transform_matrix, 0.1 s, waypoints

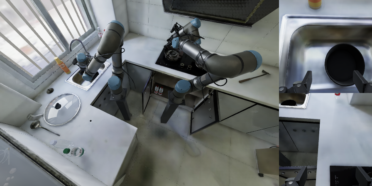R 418 -155 326, 28 61 -74, 94 -34 8, 87. L 203 710 106, 26 43 -87, 92 -38 9, 78. Camera -562 7 977, 52 7 -85, 8 -100 -3
right matrix: 0.201 0.938 0.284 0.418 0.718 -0.338 0.609 -0.155 0.667 0.082 -0.741 0.326; gripper: 0.087
left matrix: 0.289 0.921 0.260 0.203 0.821 -0.378 0.428 0.710 0.493 0.090 -0.866 0.106; gripper: 0.078

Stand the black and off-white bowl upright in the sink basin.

right matrix: 0.200 0.938 0.283 0.418 0.716 -0.337 0.611 -0.155 0.669 0.081 -0.739 0.326; gripper: 0.088
left matrix: 0.292 0.919 0.265 0.199 0.817 -0.384 0.429 0.701 0.496 0.091 -0.863 0.142; gripper: 0.088
